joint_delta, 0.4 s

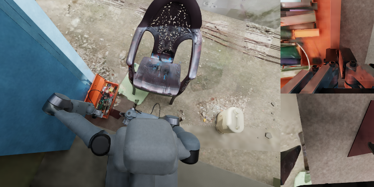R joints -38 90 -57 65 -64 -2 -51, 239 201 -211, 9 30 -95, 26 91 31, 101. L joints 154 31 -43 -90 -18 5 14, 217 463 -136, -7 1 -100, -97 23 7, 4. Camera 55 28 1239, 29 2 -96, 5 -100 0

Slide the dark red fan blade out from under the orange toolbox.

R498507495474501503519500 L499500500500500500500496
